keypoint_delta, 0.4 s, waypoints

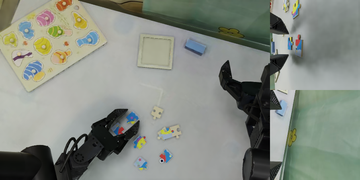R 300 876 245, 7 59 80, 100 0 -9, 103. L -15 1010 106, 56 62 55, -70 1 71, 44. Camera 1033, 0 98 19, 100 0 0

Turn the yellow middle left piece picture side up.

L500471499498501503504501496
